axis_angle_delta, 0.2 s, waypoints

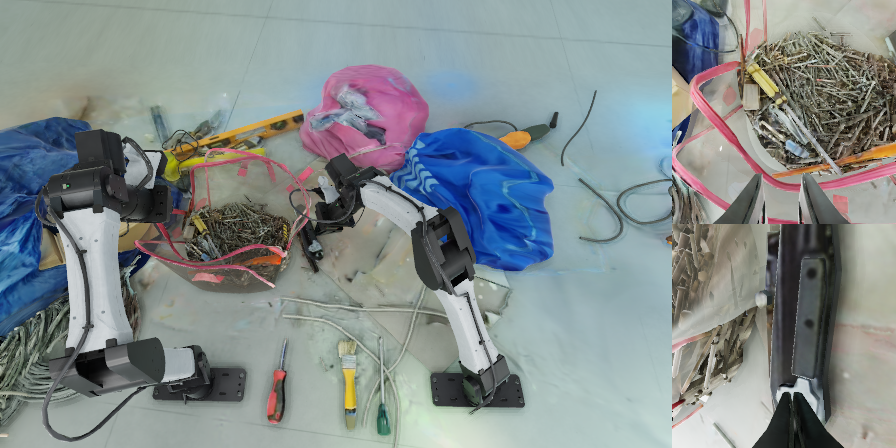R 375 59 59, -10 56 -82, 31 -76 -56, 3. L 280 354 303, 49 -4 -87, -3 -100 3, 19. Camera -151 0 956, 52 1 -85, 2 -100 0

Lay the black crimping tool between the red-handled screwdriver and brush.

right position: -0.4 0.9 0.0; rotation: 0.74 0.63 0.25 1.4; gripper: 0.2
left position: -0.6 0.3 0.4; rotation: 0.58 -0.24 0.78 1.8; gripper: 2.0
